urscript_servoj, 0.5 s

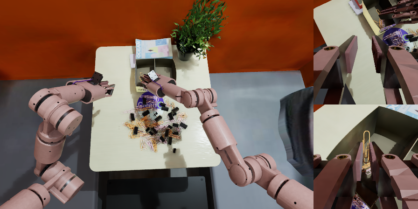R joints -37 114 116 -35 -4 39 -30, 639 45 74, 58 44 -69, 60 -80 -1, 9. L joints -136 -110 106 -103 1 113 -12, 545 173 209, 48 -27 -83, -48 -88 1, 20. Camera 207 23 943, 33 -3 -94, -3 -100 2
servoj([-0.6410, 1.9905, 2.0321, -0.6149, -0.0771, 0.6733, -0.5240]) # right
rq_move(226) # right
servoj([-2.3752, -1.9190, 1.8513, -1.7895, 0.0186, 1.9694, -0.2020]) # left
rq_move(191) # left

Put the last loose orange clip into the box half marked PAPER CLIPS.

servoj([-0.6054, 1.9589, 2.0465, -0.4539, -0.0656, 0.5571, -0.5367]) # right
rq_move(231) # right
rq_move(187) # left
